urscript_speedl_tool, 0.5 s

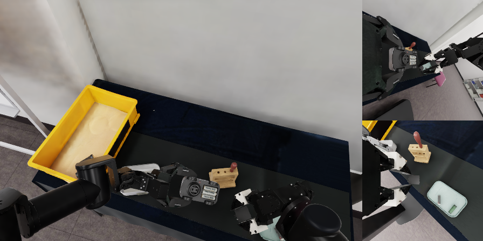R 201 958 202, -24 97 5, 33 13 -93, 47. L 46 865 271, 85 53 4, -23 43 -87, 76. Camera 1058, 0 84 53, 100 0 0

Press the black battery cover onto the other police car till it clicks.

speedl(in_tool([-0.010, -0.008, -0.046, 0.09, -0.11, 0.06]), a=5) # right
rq_move(254) # right
speedl(in_tool([0.000, 0.000, 0.000, 0.00, 0.00, 0.00]), a=5) # left
rq_move(145) # left
